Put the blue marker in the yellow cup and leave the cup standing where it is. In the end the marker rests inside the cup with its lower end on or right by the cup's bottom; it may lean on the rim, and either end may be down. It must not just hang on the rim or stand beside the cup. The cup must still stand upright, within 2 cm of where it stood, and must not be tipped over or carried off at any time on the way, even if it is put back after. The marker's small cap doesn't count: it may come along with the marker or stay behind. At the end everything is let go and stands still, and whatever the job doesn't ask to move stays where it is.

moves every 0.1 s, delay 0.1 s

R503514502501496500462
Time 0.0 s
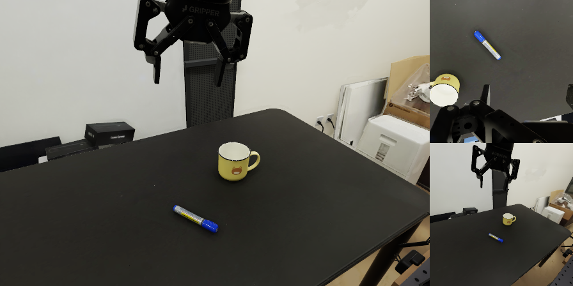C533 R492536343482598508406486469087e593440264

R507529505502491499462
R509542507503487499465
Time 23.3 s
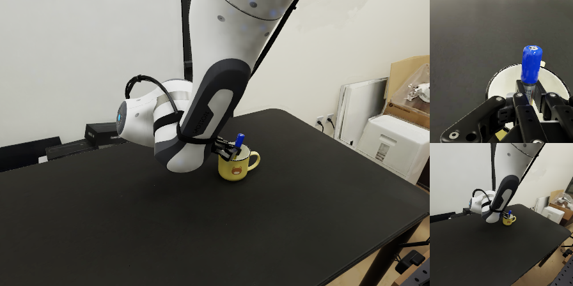C533 R521605405573551545553500415016e537488316

R500499499500500500514
R500499500500500500510
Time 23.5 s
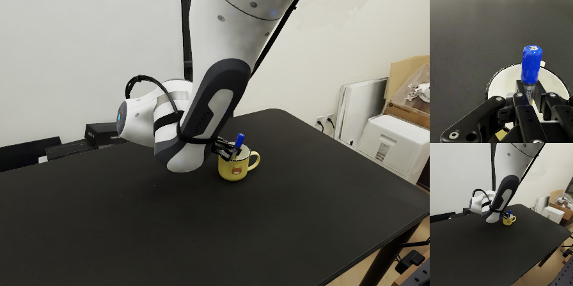C533 R521605405573551545553500415016e537488316

R500499500500500500510
hold
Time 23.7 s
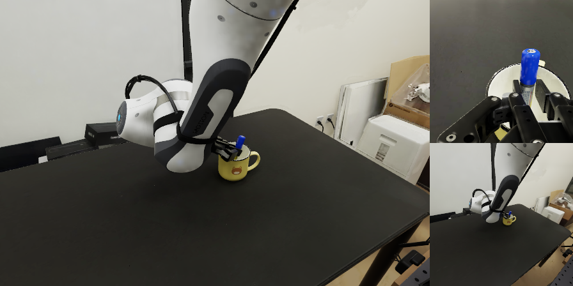C533 R521605405573551545553500415025e537488316

hold
hold
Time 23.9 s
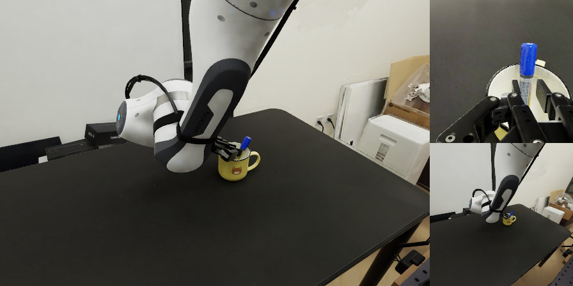C533 R521605405573551545553500415026e537488316

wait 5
R495479496
R489459492
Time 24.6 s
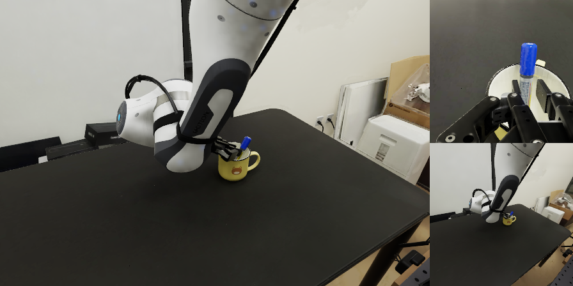C533 R521605406573551546553500415026e537488316

R485440488
R484428484
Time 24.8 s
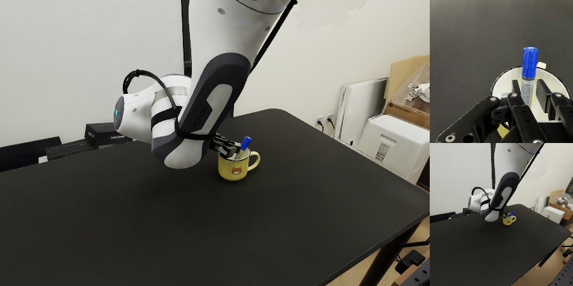C533 R519601406572551546553502415026e537486315

R490445484
R498467485497500498500
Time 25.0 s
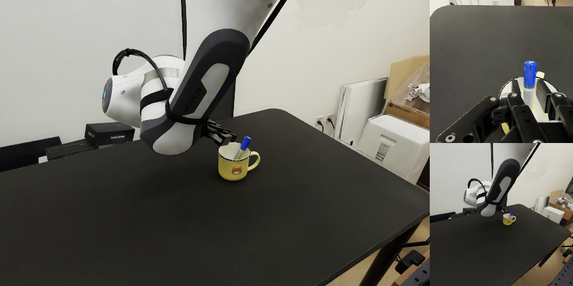C533 R515591405572551547553503415026e538481313

R506487487497500498500
R510499489497500497500
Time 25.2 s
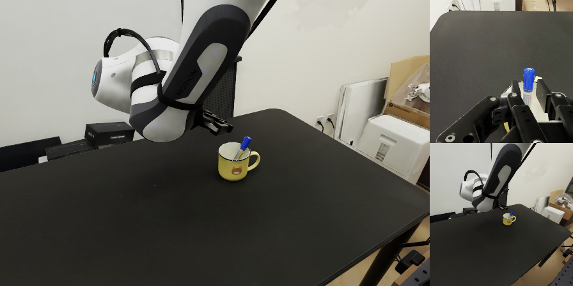C533 R513585405571552547553504415026e540478311

R510501490497500497500
R507500492497500498500
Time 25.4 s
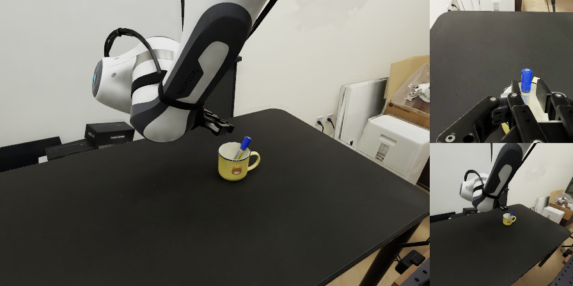C533 R514585404572552547553503415026e540478311

R505497494
R502495495
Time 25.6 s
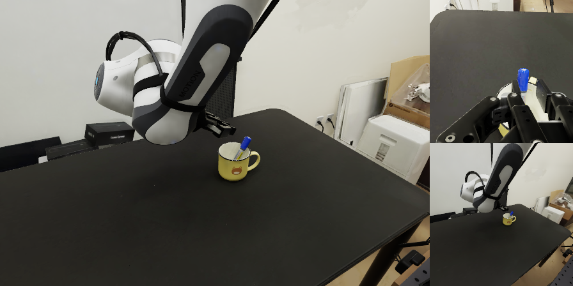C533 R515586403572551546553501415026e540477311

R501495497
R500496498
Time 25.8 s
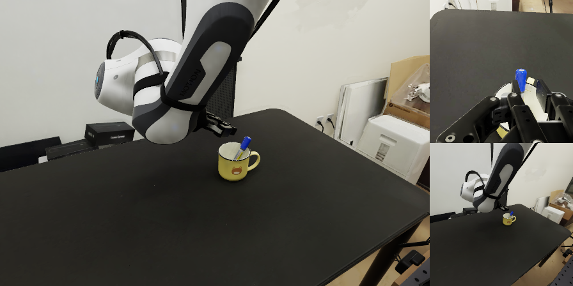C533 R516586402572552546553500415026e540477311

hold
hold
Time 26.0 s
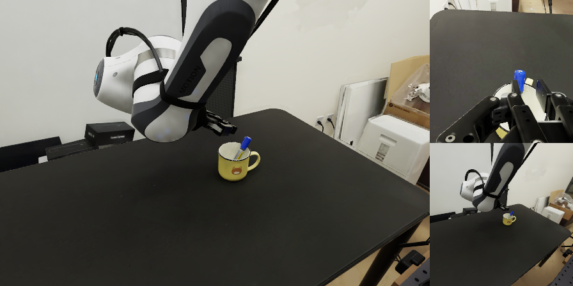C533 R515585402572552546553500415026e540476311

hold
hold
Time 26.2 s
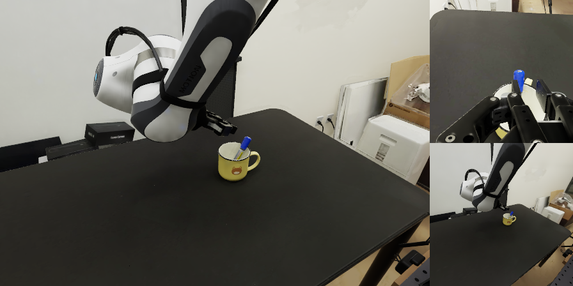C533 R516585402572552546553500415026e540476310

hold
hold
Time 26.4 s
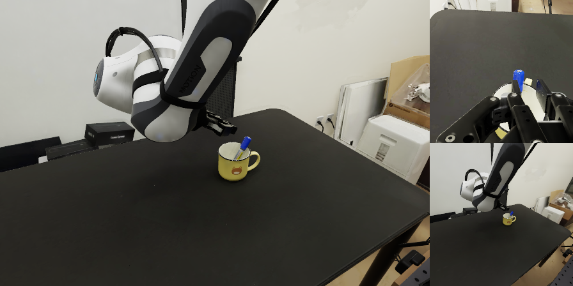C533 R516585402572552545553500415026e540476310

hold
hold
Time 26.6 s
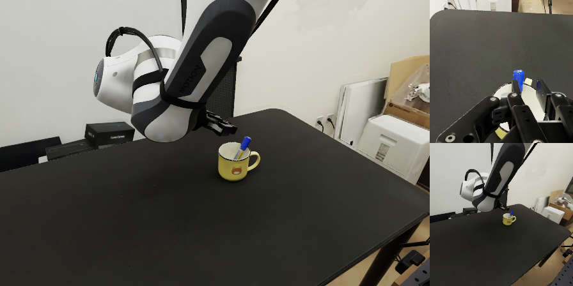C533 R516585402572552545553500415026e540476310

hold
hold
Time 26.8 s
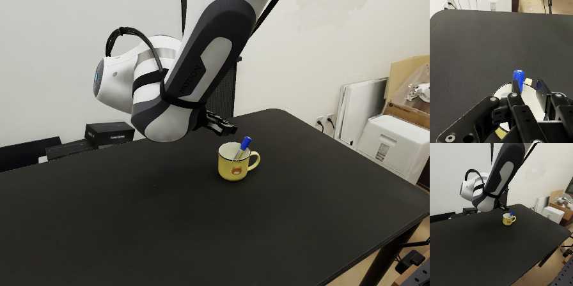C533 R516585402572552545553500415026e540476310

hold
hold
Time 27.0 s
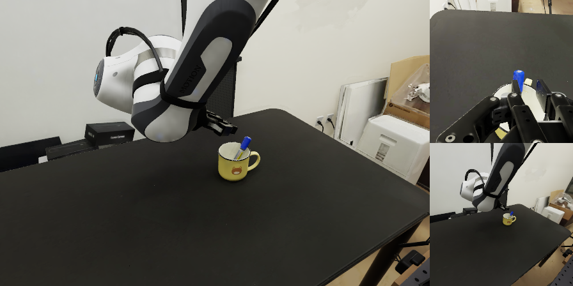C533 R516585402573552545553500415026e540476310

hold
hold
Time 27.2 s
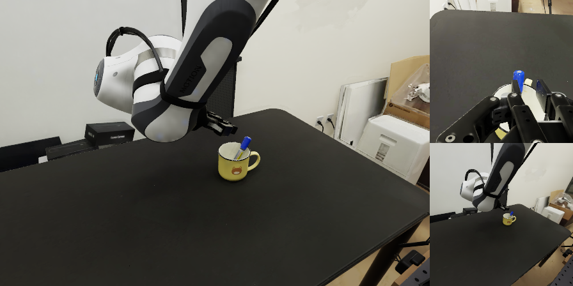C533 R516585402573552545553500415026e540476310

done
